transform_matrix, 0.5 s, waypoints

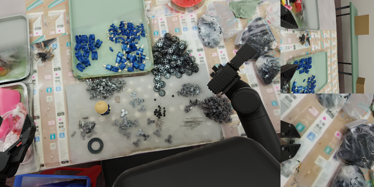R 358 -355 19, 30 -41 -86, -81 -59 0, 15. L 292 360 269, 91 -16 -37, -17 -98 0, 78. Camera 157 35 853, 22 -4 -97, -20 -98 0
right matrix: 0.505 -0.811 0.296 0.358 -0.702 -0.585 -0.405 -0.355 0.502 -0.004 -0.865 0.019; gripper: 0.015
left matrix: 0.365 -0.173 0.915 0.292 -0.062 -0.985 -0.162 0.360 0.929 0.002 -0.370 0.269; gripper: 0.078

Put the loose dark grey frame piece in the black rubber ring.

right matrix: 0.504 -0.811 0.297 0.357 -0.702 -0.585 -0.406 -0.356 0.503 -0.004 -0.864 0.052; gripper: 0.000
left matrix: 0.365 -0.175 0.914 0.292 -0.063 -0.985 -0.163 0.360 0.929 0.002 -0.370 0.269
